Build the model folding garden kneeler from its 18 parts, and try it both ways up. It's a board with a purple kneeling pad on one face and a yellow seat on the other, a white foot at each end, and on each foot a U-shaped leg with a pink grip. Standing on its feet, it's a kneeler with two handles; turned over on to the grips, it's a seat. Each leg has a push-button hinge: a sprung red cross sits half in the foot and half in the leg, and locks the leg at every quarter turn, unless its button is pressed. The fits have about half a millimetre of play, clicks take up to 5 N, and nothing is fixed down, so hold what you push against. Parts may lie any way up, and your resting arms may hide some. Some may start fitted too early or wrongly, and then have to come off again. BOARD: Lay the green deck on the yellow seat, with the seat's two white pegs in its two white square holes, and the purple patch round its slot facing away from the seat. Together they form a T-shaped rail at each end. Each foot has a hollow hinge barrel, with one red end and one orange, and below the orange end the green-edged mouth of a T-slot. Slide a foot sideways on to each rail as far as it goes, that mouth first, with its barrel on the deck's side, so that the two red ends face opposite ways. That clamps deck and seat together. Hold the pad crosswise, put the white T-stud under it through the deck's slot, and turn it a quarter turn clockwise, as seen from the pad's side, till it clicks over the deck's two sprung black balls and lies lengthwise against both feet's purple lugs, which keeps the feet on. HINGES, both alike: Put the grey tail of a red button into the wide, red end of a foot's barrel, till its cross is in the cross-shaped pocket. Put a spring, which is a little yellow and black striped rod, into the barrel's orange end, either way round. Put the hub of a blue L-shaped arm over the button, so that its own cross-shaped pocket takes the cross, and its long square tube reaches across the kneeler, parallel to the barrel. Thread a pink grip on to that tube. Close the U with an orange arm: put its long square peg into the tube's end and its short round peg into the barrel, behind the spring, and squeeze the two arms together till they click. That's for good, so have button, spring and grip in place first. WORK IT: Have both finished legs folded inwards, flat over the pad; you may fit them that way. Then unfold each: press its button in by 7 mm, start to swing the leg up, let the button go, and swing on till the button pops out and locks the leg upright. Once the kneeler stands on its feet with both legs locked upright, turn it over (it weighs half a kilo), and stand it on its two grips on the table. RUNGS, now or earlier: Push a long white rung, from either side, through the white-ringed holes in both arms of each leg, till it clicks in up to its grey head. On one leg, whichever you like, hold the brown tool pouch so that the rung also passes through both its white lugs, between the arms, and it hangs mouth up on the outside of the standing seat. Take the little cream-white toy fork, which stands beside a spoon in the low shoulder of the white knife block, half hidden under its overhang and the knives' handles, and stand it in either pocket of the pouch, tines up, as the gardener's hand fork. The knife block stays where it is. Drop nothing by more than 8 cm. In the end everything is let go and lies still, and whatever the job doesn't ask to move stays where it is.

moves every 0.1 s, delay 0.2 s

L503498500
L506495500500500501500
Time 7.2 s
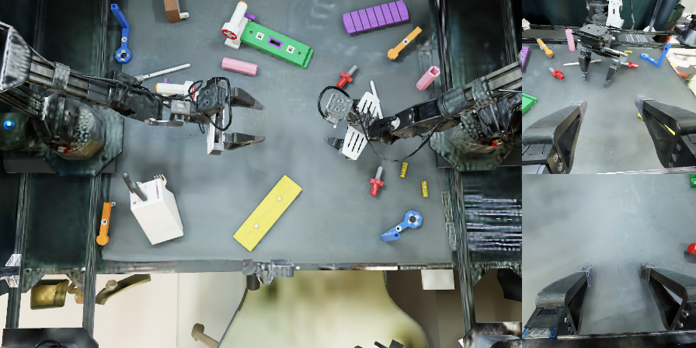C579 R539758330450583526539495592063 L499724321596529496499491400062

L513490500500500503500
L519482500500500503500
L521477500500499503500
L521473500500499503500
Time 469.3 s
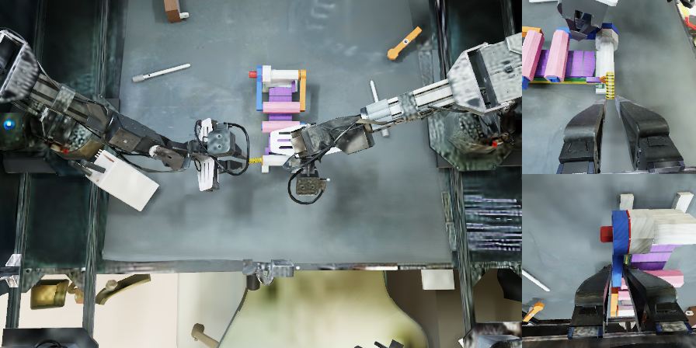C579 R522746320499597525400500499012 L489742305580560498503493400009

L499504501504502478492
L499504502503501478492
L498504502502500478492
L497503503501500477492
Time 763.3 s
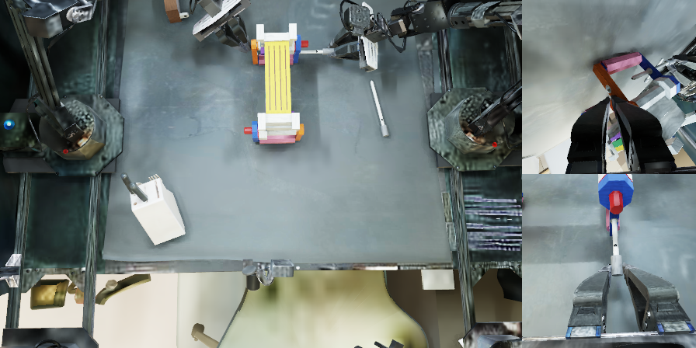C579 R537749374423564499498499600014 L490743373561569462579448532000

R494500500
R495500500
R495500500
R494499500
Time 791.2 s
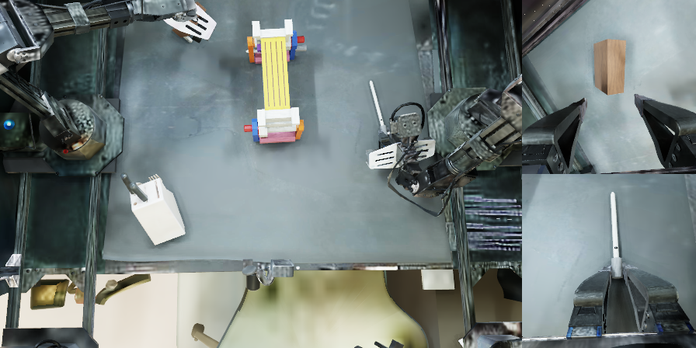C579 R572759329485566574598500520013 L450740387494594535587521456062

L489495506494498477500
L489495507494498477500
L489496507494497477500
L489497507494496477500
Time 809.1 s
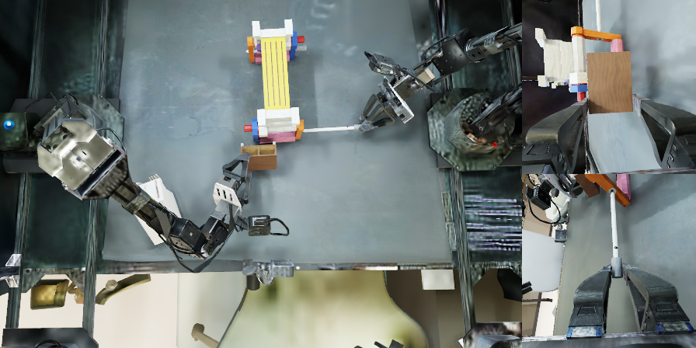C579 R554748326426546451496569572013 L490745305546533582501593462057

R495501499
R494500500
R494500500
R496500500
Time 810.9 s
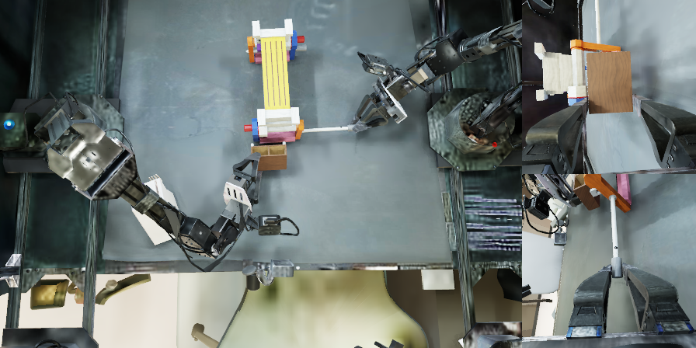C579 R550748325426546451496569572013 L497745306547533582502592461057

L512501505
L507501508
L503501510
L501501507
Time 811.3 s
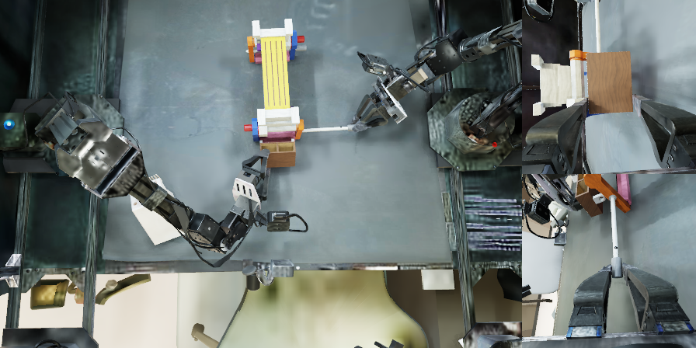C579 R550748325426546451496569572013 L501746307548533581502592461057

L499501510
L498500510
L498499509
L499498508
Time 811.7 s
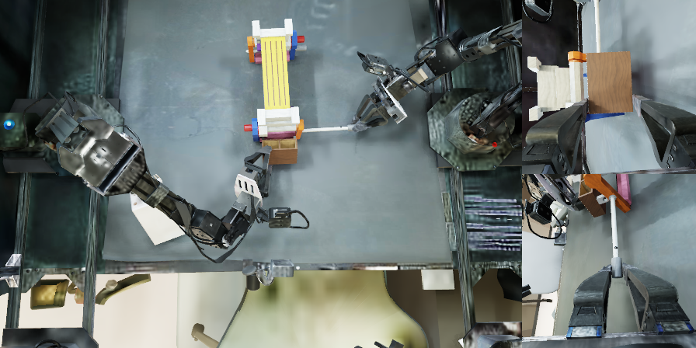C579 R550748325426546451496569572013 L502747310549533581501592461057

L499496508
L499496509
L500495508
L500494507
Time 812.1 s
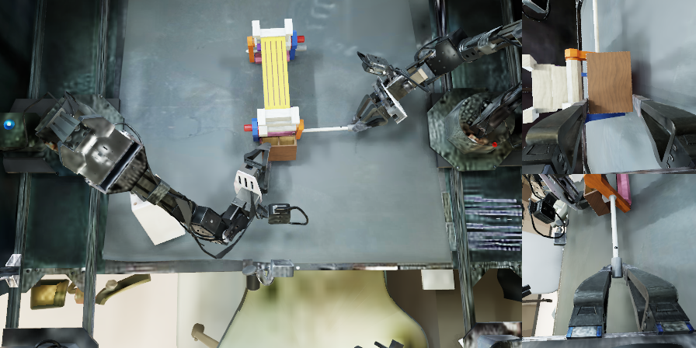C579 R550748325426546451496569572013 L501748312548533581501592462057

L499493505
L499493503
L499493502
L499493502
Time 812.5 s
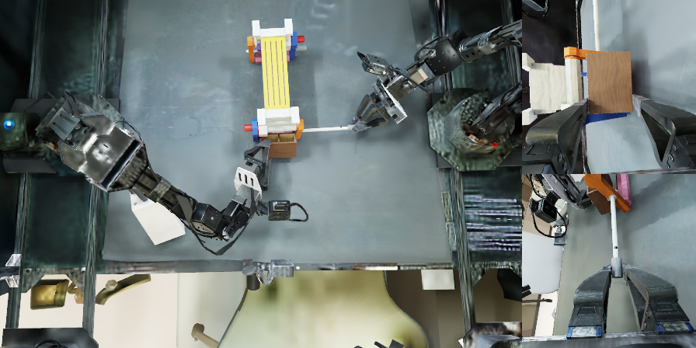C579 R550748326426546451496569572013 L501748314548533581500592462057

L499494502
L499496501
L500497501
L500498501
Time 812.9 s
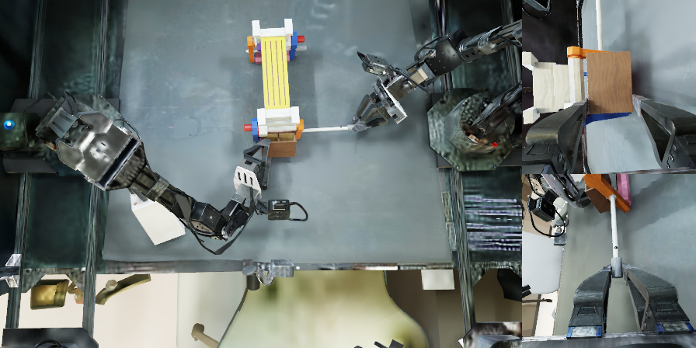C579 R550748326426546451496569572013 L501747314549533581501592461057

L500498501
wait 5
L500499500
L501498500500499500490
L501498500500498500490
L502497499
L502497498500498500490
L502498498
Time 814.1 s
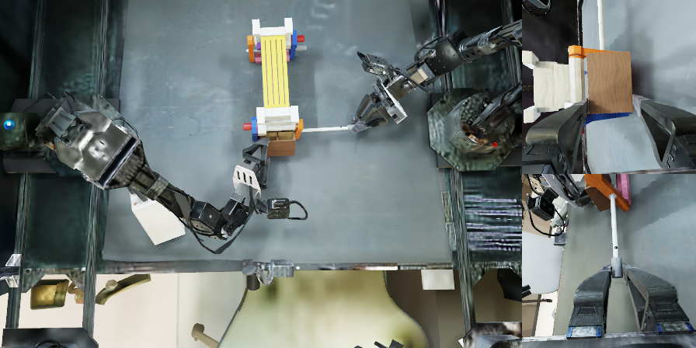C579 R550748326426546451496569572013 L501747314548534581502592461057

L502498498
L502500498
L502499498
L502500498
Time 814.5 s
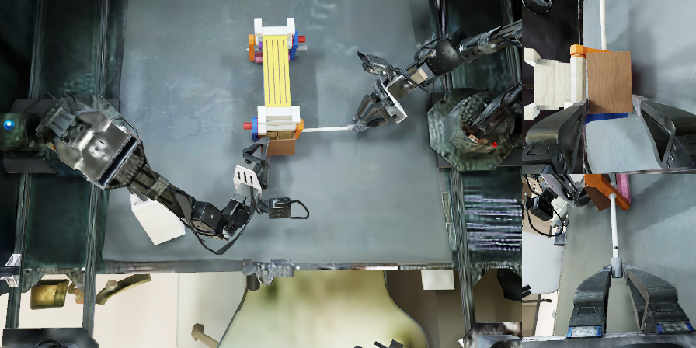C579 R550748326426546451496569572013 L501746314546534582502592461057

L502500498
hold
hold
L500502500
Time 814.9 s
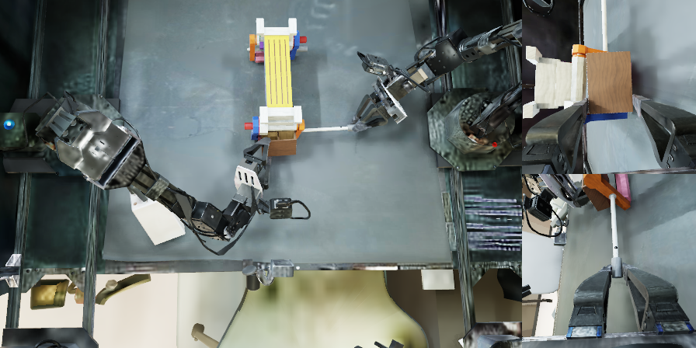C579 R550748326426546451496569572013 L501745314546534582503592461057

L500502500
L499502500
L500502500
L500502500
L500502500500500502490
L499502500
L500502501
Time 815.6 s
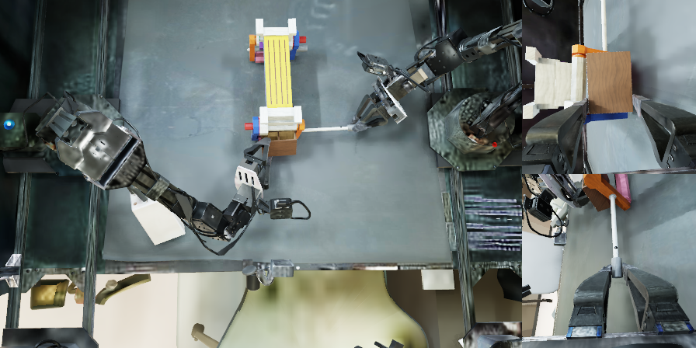C579 R550748326426546451496569572013 L501746314546534582502592461057

L500502501500501501490
L500502501
L499502501
L499501501
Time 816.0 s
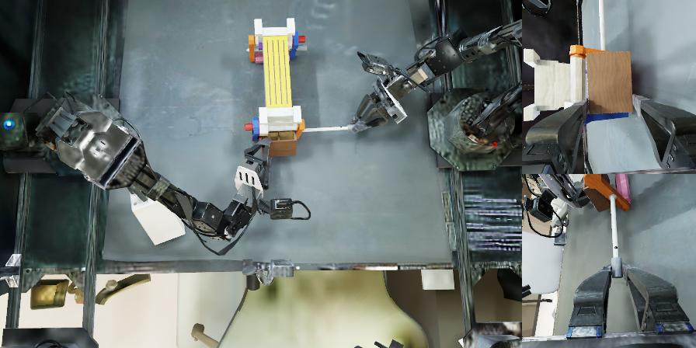C579 R550748326426546451496569572013 L501746314546534582501592461057

hold
hold
L499501501
hold
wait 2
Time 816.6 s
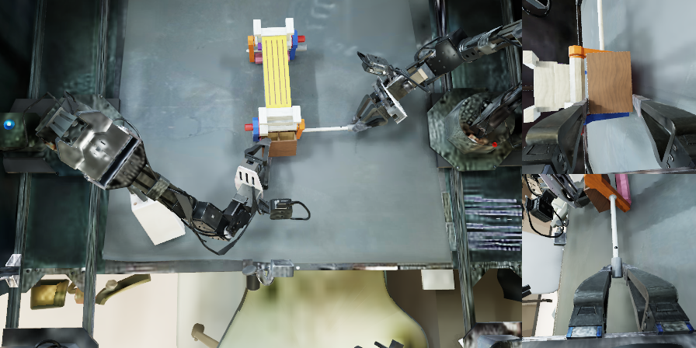C579 R550748326426546451496569572013 L501746314546535582500592461057

hold
R500500499
R499500500
R497500500
R496500499
R495500500
R495500500
R495499500
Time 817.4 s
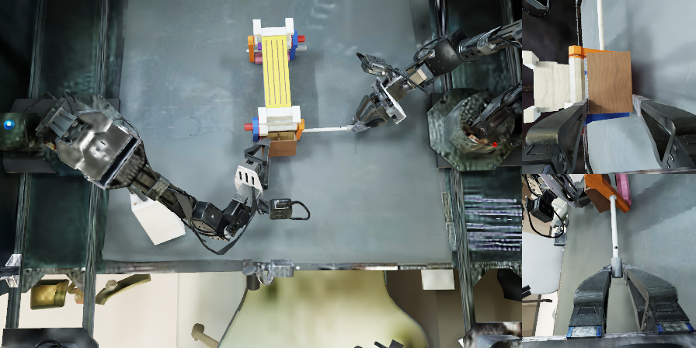C579 R550748325426546451496569572013 L501746314546534582500592461057

R495500500
R494500501
R493499501
R492499500
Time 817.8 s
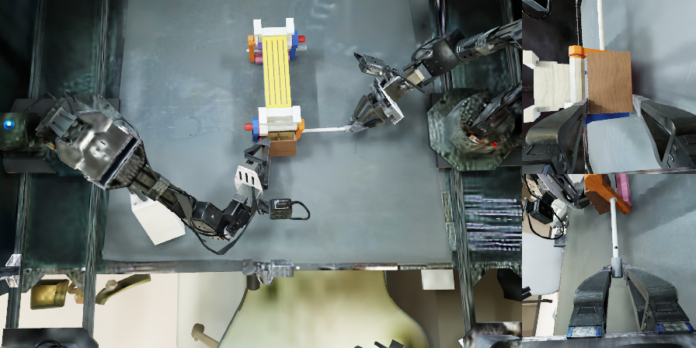C579 R549748325426546451496570572013 L501746314546534582500592461057

R491499500
R493499500
R494499500
R494499501
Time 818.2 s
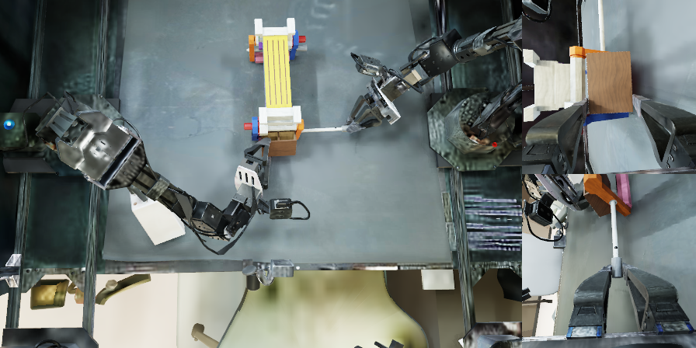C579 R547748325426546451496570572013 L501746314546534582500592461057

R495499501
R496499501
R500500500
R500500500
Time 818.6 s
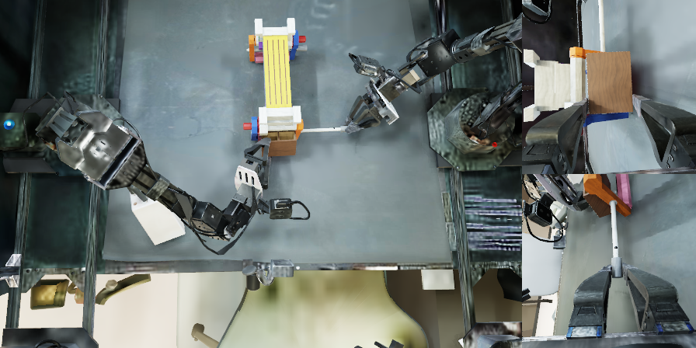C579 R546748325426546451496570572013 L501746314546534582500592461057

hold
hold
R499500500500500500490
R498500500
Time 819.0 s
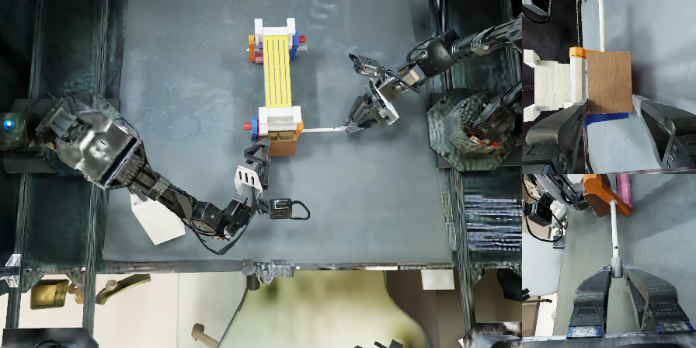C579 R546748325426546451496569572013 L501746314546534582500592461057

R496499500
R494499500
R492499501
R491499501500499499490
R493499501
R493499501
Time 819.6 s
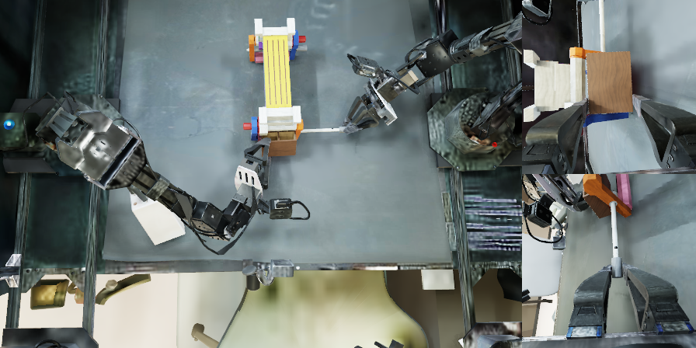C579 R545748325426546451496570572013 L501746314546534582500592461057

R493499501
R492499500
R491500500
R490500500
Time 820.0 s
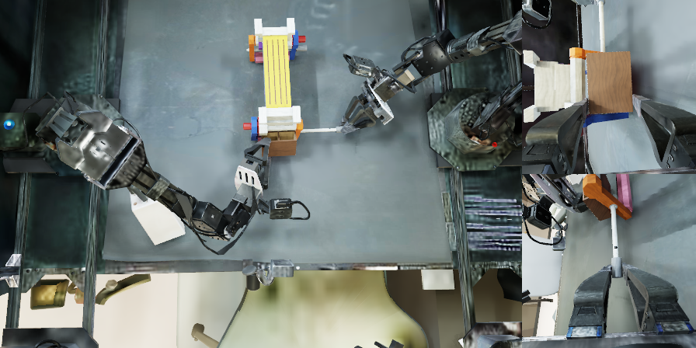C579 R544748325427547451496570572013 L501746314546534582500592461057

R490499500
R491499501
R491499501
R491499501
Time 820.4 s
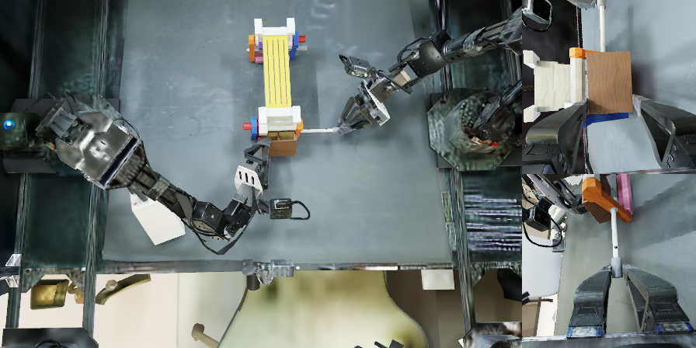C579 R542748324427547450497570572013 L501746314546534582500592461057

R490499501
R491498501
R491498502
R490498502
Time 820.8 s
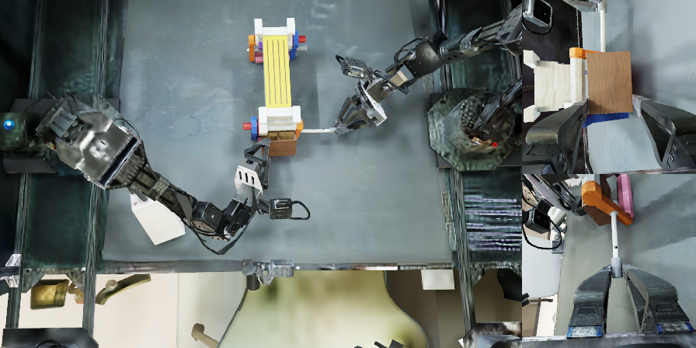C579 R540748324427547450496570572013 L501746314546534582500592461057

R489498502
R491498501
R491498501
R491499502
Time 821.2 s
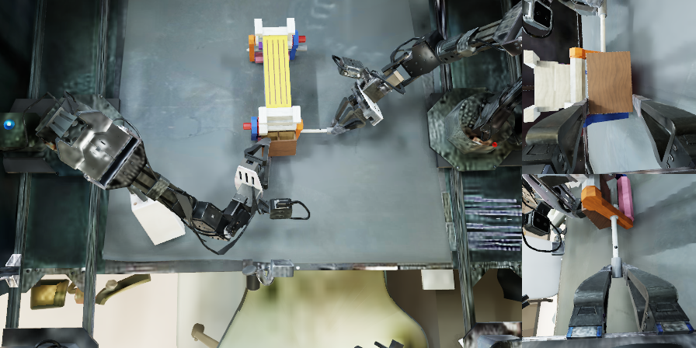C579 R538748324427547450496570572013 L501746314546534582500592461057

R490498502
R491498502
R491499501
R490499501
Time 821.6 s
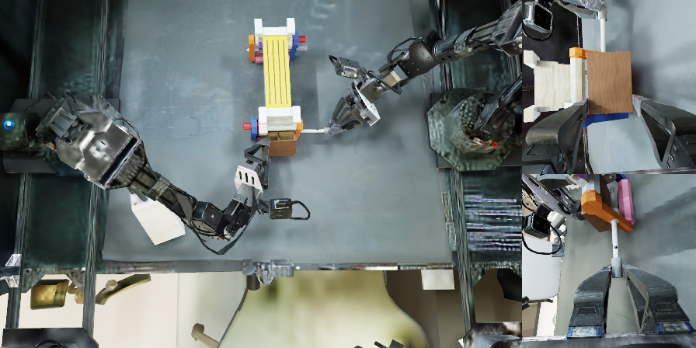C579 R536748324427547450496570572013 L501746314546534582500592461057

R489498501
R491498501
R491498501
R491498501
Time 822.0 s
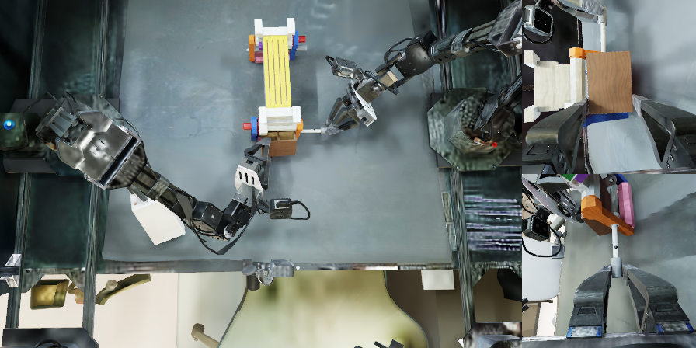C579 R534748324427547450496570572013 L501746314546534582500592461057

R492498502
R494498501
R495498501
R495498501
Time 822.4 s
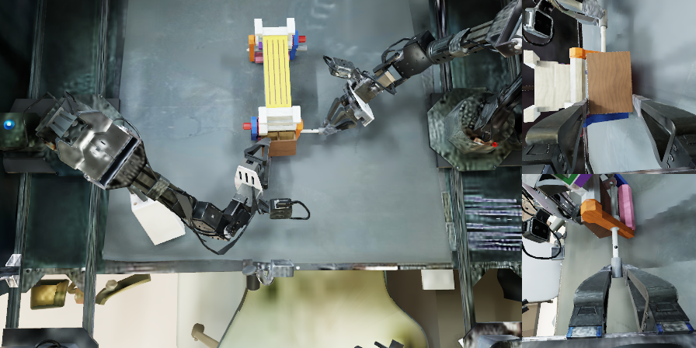C579 R533748324427547450496570572013 L501746314546534582500592461057

R496498501
R497499502
R497499501
R498499501
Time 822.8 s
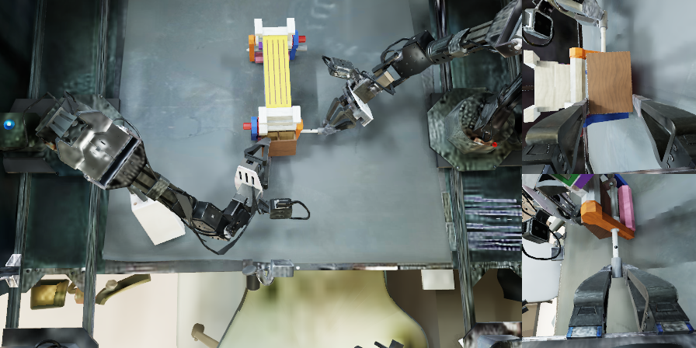C579 R533748324427547450496570572013 L501746314546534582500592461057

R498499502
R499499502
R499499502
hold
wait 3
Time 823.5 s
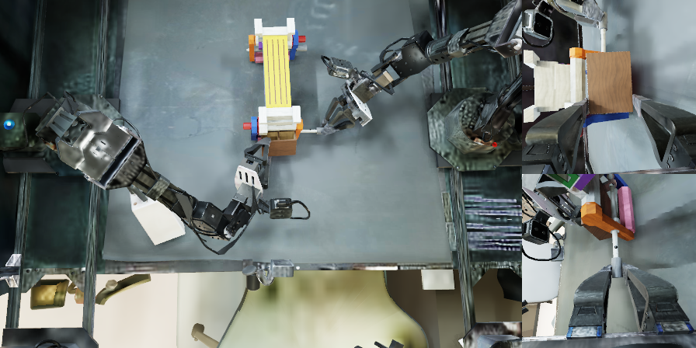C579 R532748324427548450496570572013 L501746314546534582500592461057

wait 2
R499499501500499499490
R500499501
R500499501500499499490
R500498501500498499490
R498498501
R497499501
